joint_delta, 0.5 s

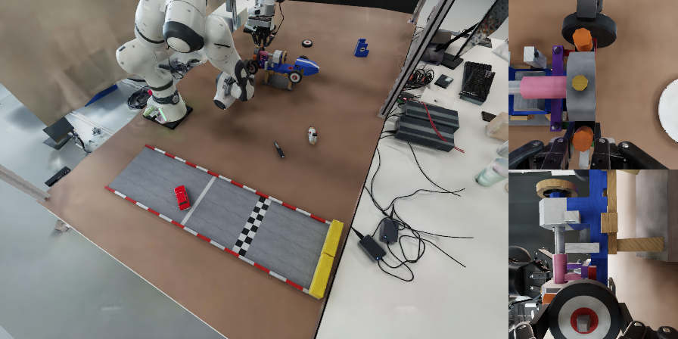R joints -14 43 39 -149 109 113 -103, 239 -86 111, -3 100 0, 1 0 -100, 76. L joints -40 5 -25 -144 -9 162 29, 227 45 142, 2 -26 -96, -99 -10 0, 23. Camera 846 -1128 869, -28 48 -83, 87 49 -2

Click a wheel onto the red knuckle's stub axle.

R504502491499498489497460 L498501500500500505498477
